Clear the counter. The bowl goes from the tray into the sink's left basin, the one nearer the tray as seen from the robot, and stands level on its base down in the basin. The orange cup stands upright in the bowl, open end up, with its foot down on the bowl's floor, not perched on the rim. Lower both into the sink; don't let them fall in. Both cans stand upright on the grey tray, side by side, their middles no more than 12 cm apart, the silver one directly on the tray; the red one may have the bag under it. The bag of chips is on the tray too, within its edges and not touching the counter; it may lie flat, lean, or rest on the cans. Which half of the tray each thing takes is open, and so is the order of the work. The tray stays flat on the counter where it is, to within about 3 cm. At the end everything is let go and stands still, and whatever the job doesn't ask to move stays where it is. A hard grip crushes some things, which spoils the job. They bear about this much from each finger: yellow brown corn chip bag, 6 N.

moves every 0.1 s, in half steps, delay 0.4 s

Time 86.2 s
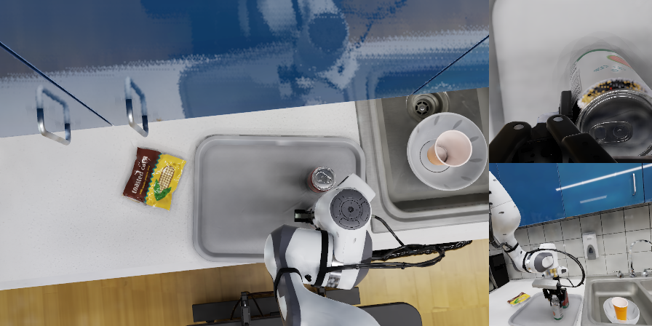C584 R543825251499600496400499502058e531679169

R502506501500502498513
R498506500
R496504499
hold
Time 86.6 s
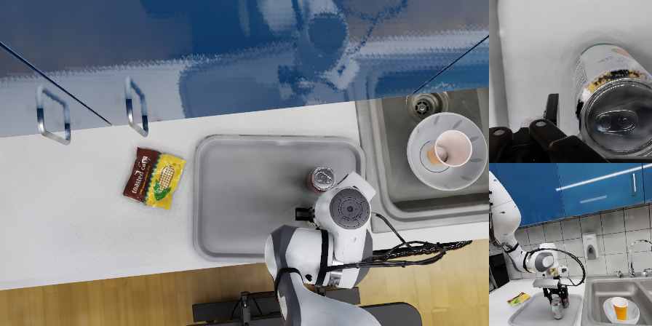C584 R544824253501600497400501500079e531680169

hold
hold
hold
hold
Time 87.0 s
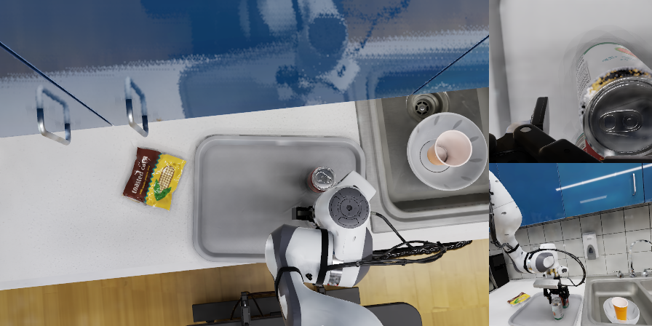C584 R544825253501600497400501501087e531680170

R501470498
R500442498500504500500
R491398498500508500500
R482364494498510500500
R440374498498510500472
R400398503500512502472
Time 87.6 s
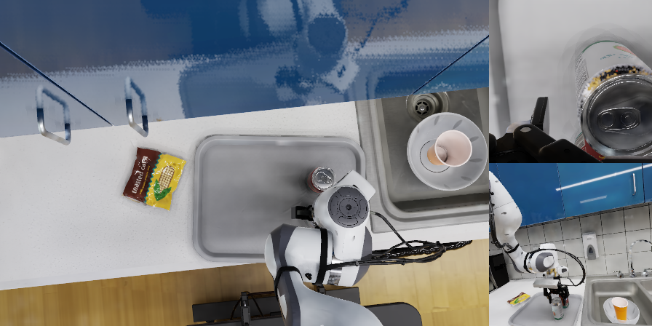C584 R544824253501600497400501501087e531680169

R354440510499512502475
R325472515497512503485
R312490520495514505495
R309498527495514505500
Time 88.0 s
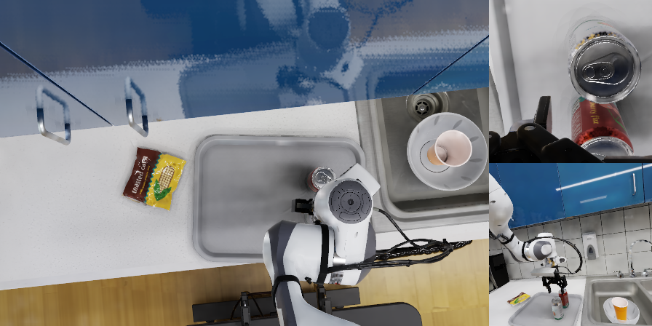C584 R541809256502600499400502506079e529677160

R312502530493516506500
R313504534491516506500
R315510536491516506500
R316514538491514504500
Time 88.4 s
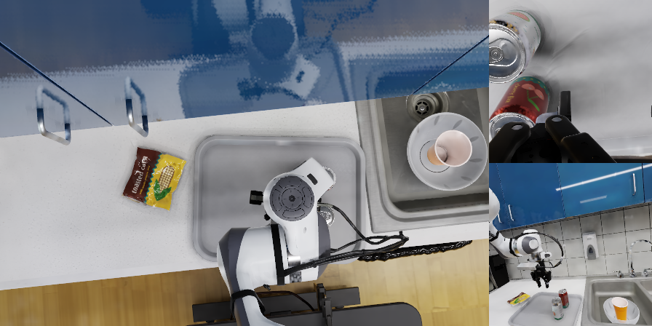C584 R516803260503600502401503512059e526677158

R318524539492514502500
R321534541492514500500
R331546540492514500500
R338554538492512500500
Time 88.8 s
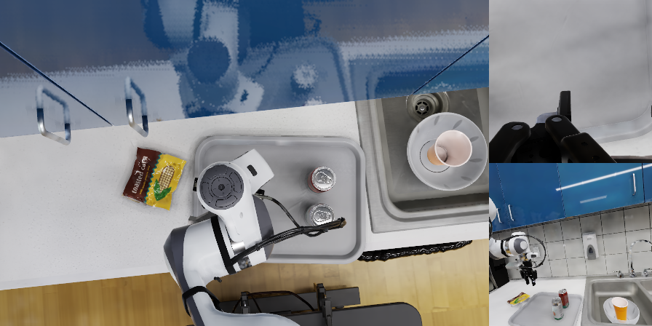C584 R488803266501600503402500519059e521679166

R370552533492510500500
R399544526492508500500
R443528518491506498500
R473512508493504497500
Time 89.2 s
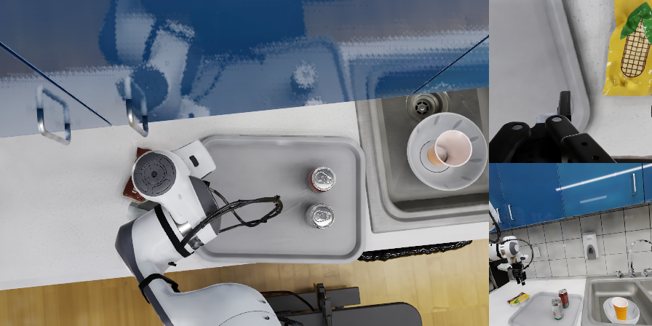C584 R461807272500600503403499526059e515684179

R492500502493502497500
R499494496493500497500
R503492493493500497500
R502494491493500497500
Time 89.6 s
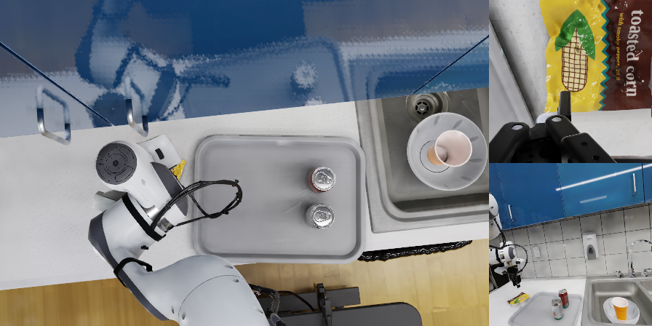C584 R446814276499600502404498530059e509691190

R500496492
R498498492
R497500495
R497502497
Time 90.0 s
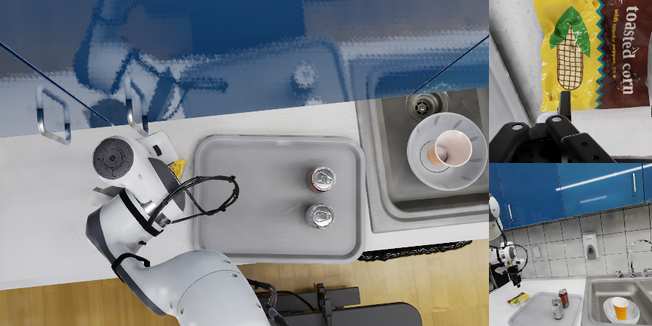C584 R445814276499600502405499530059e509692191

hold
hold
hold
hold
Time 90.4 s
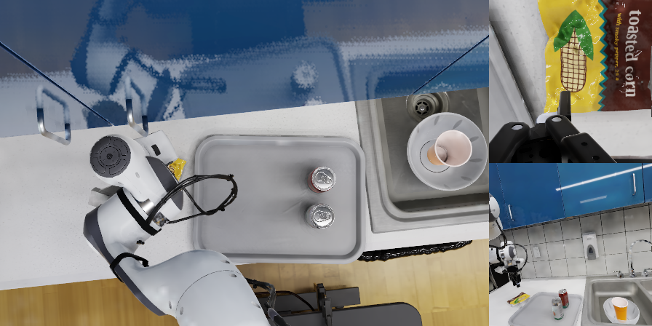C584 R445814276501600500405501530059e509692191

hold
hold
hold
R506508523
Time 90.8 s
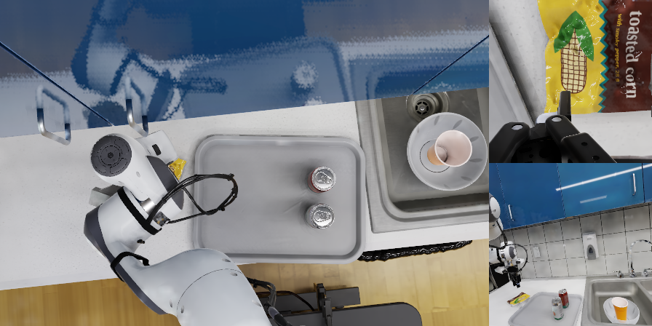C584 R446814276500600500405500530059e509693192

R514518550
R528538594500502500500
R541556630
R540586626
R532608610
R517616570501496496500
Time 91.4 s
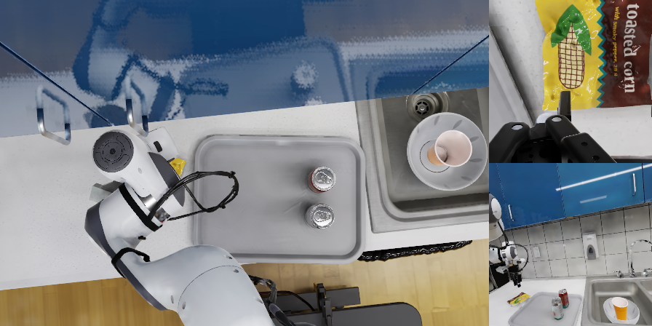C584 R446814279499600500405500532059e509694194

R503612540503494495500
R492586516507492496500
R488562501509492496500
R486534485509492496500
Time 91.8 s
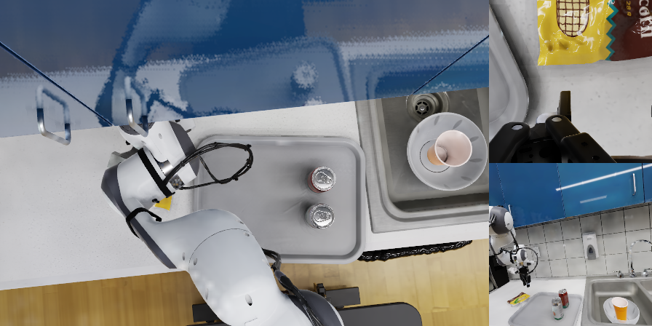C584 R452825294498600498406499535059e509704204

R487514472509494496500
R488504458511494495500
R489500447511494495500
R490494432511496493500
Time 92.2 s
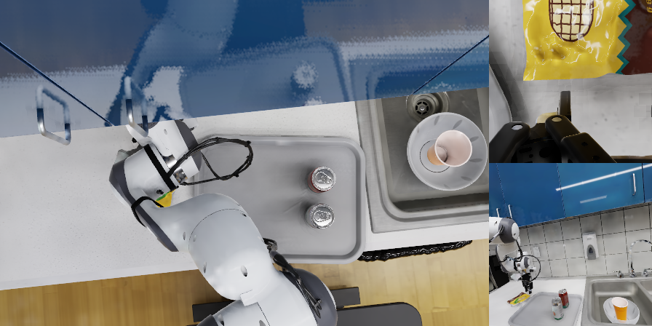C584 R451839294498600495406499534059e507712210

R490490422509496494500
R490486416509494494500
R490486414509494496500
R491486412511494495500
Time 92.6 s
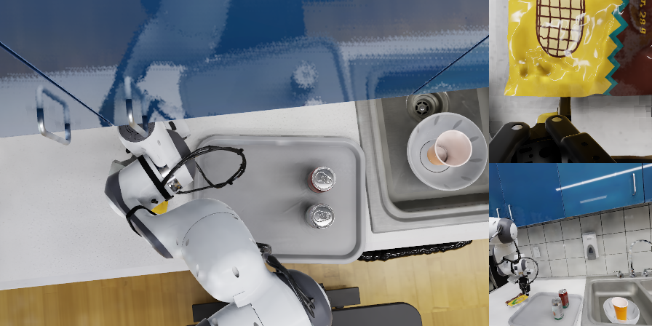C584 R447842289497600496405499531059e505711209

R491486410511494495500
R493488409509496496500
R491488410510496498500
R493486411510494498500
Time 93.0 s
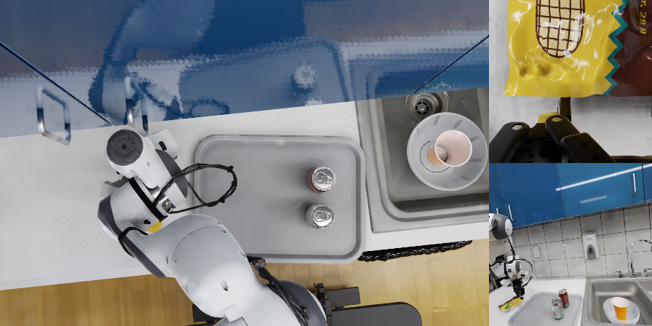C584 R443842277498600495404500529059e503707205

R493486411510494498500
R493486411510494498500
R494486413510494498500
R495488417510496498500
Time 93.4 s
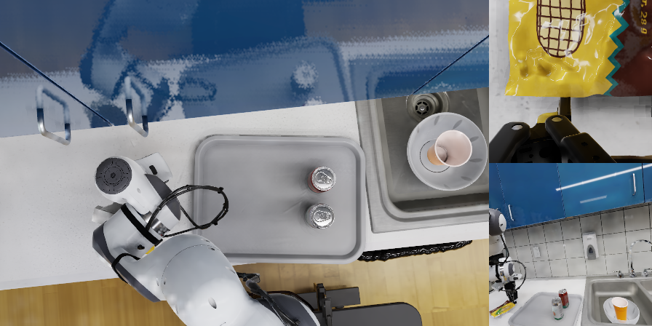C584 R439842265499600495404500528059e502702200

R495488419510496500500
R497488427510498500500
R501488434510498500500
R506488455510498500500
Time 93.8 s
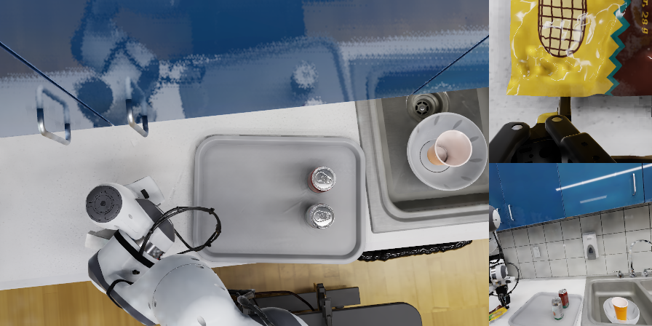C584 R435841252500600495403501525059e500699195

R510486475510498500500
R512488491510498500500
R512488497508498500500
R510490500508500500500
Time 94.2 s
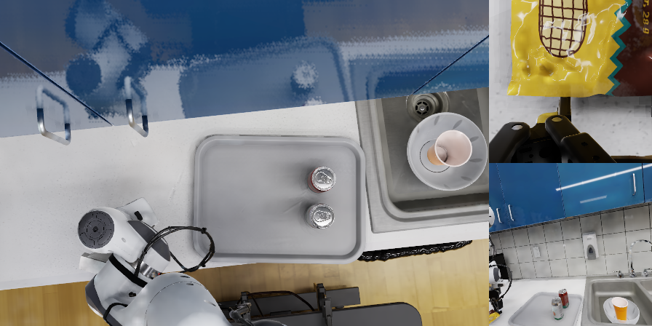C584 R433842241500600496403501525059e499696191

R510492500508500500500
R510492500508500500500
R510494500506498501500
R506496501
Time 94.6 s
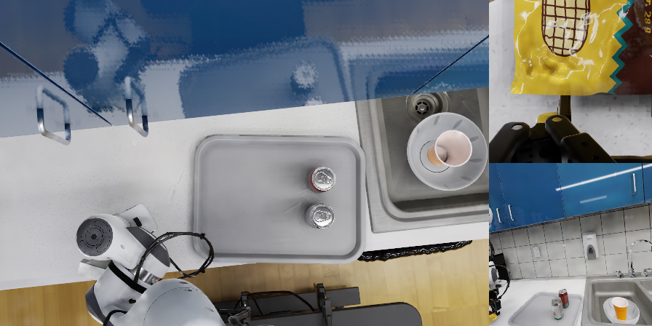C584 R433841239500600496403501524059e499695189

hold
hold
hold
hold
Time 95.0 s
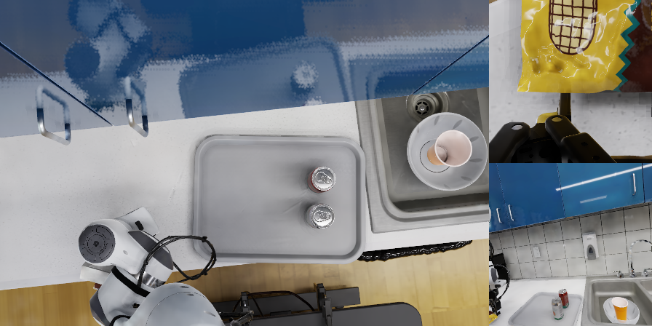C584 R434840239500600499403500524059e500694188

hold
hold
hold
hold
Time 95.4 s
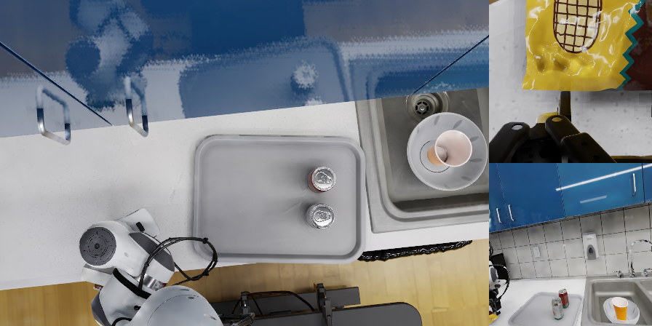C584 R434840239500600500403500524059e500693187

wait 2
R499476504501498496500
R499448506504494491500
R501410504508488484500
R506376499512482474500
R506386482518476465506
R507408470521472460506
R504444448527466450500
R503470436530460444500
R497486429533458441500
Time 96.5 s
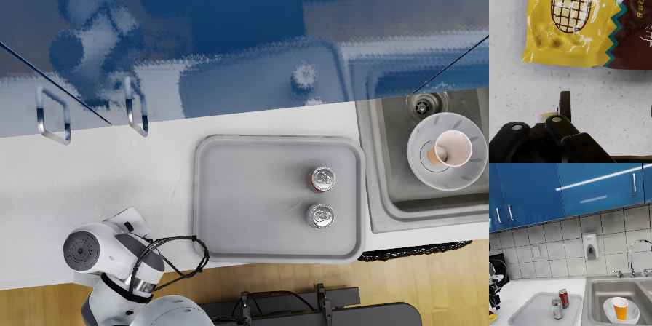C584 R433830240506600505402505517060e501690182

R493492428535456438500
R487496429535456438500
R483498430535456438500
R481500430535456438500
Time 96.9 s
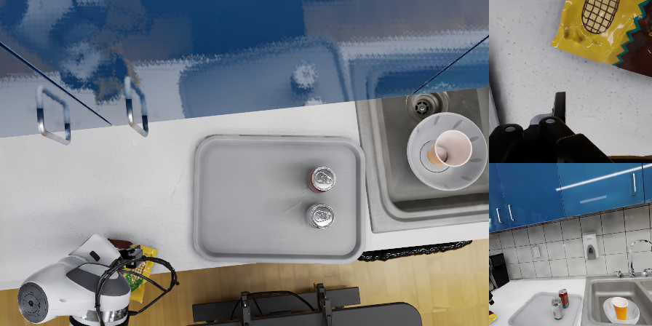C584 R432821233526594523404527500065e498687173

R479500429535456438500
R479500429534456436500
R477500427534456436500
R477504429534456436500
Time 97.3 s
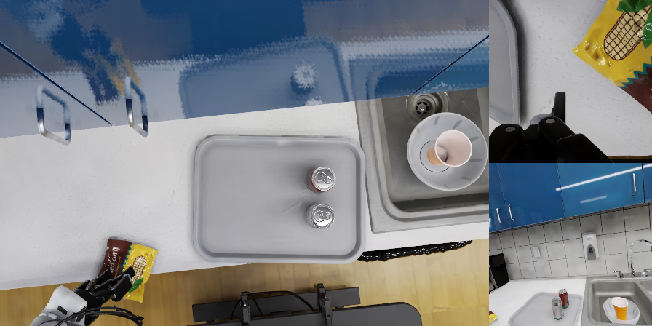C584 R431820220543576549418556486065e489690168

R478508433536456436500
R481520445534458436500
R483532455532462437500
R488562476529466440500
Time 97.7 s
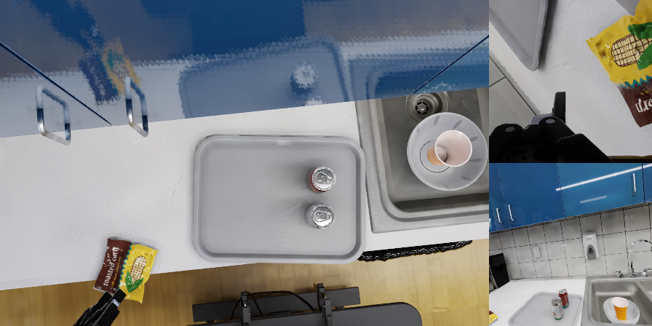C584 R428819209546550573443580481065e477697163

R492588494529468440500
R498592509524474447500
R501584514522480456500
R500552510515492468500
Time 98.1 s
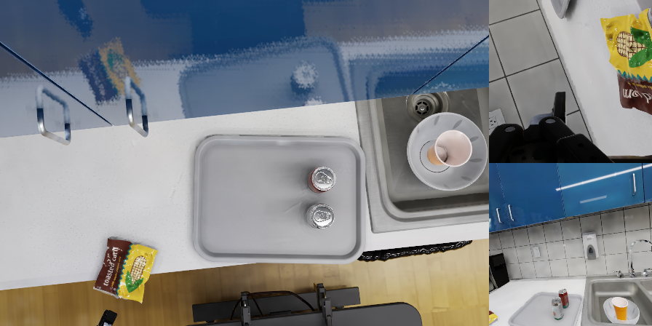C584 R425823200536522591471595488065e465708156

R497520505509498477500
R494498499505504485500
R494488499501504487500
R496486499501504487500
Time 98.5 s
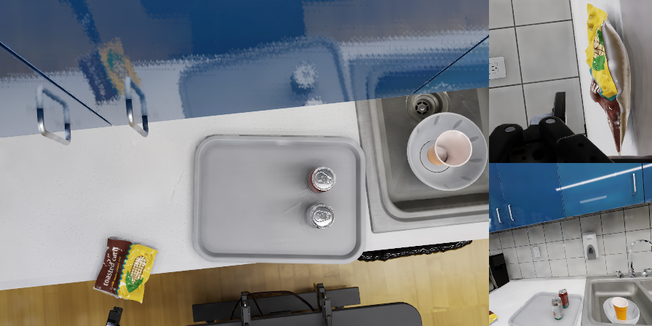C584 R425836200523505597492600497065e455724151

R500488500501504487500
R503492497500504490500
R505496497501504494500
R505500497
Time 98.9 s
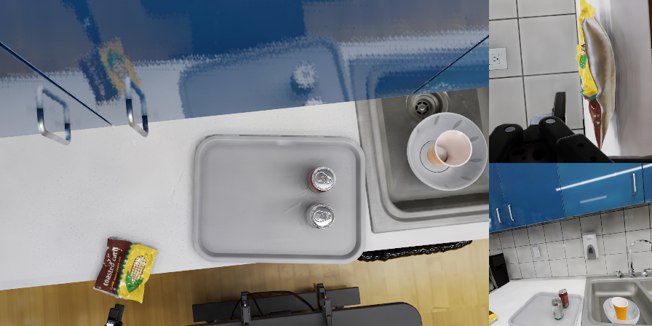C584 R425839201522501598495600500065e452728151

R507502496
R507504494
R507504494
R505502495
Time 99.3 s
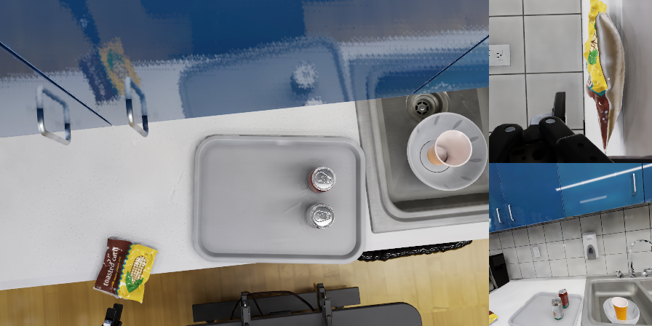C584 R424837201523500597500600500065e452729151

R503502497
hold
hold
hold
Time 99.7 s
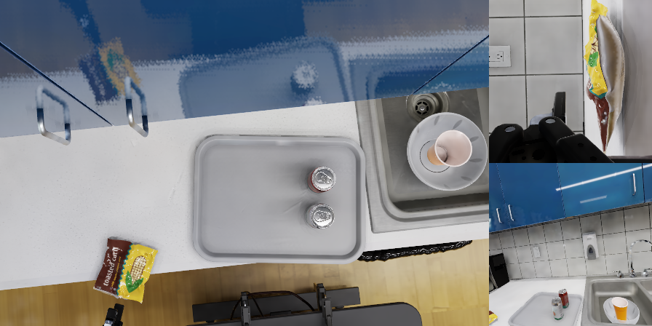C584 R424837201523499597501600500065e452729151

R503500520
R507500537
R510500557
R511502573
R508504576496498501500
R505506575494496501500
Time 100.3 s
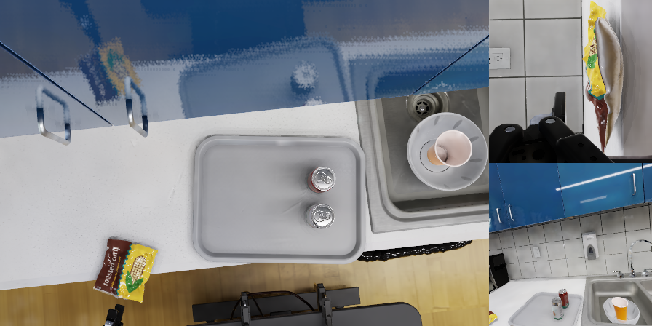C584 R425838201524499597501600500065e452729151

R501508555494494501465
R499506537494492501465
R494504520494492501469
R493504514494490501478
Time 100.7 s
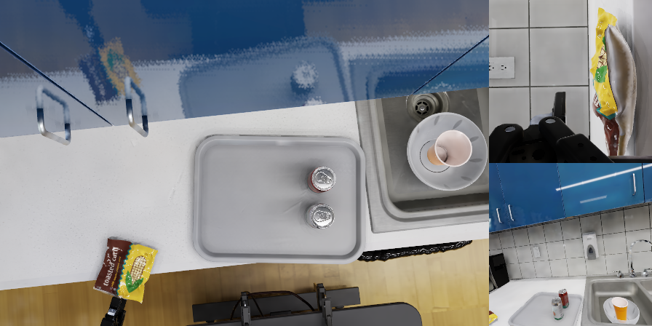C584 R427837208528497596501600503065e452729154

R493504512494490501488
R493504512494490501500
R495480512498492500500
R498456509
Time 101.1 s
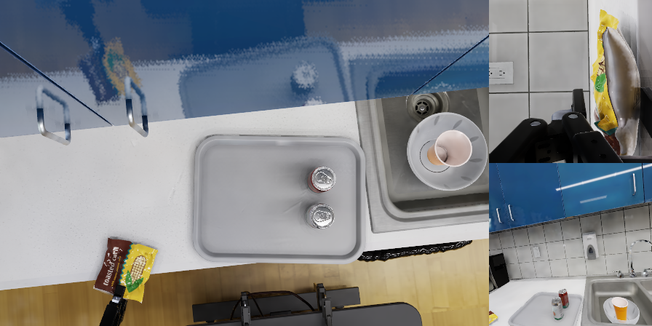C584 R428837213529497596501600503038e453729156

R499434504504498499500
R499420502508498498500
R498420500509498496500
R501420498509500496500
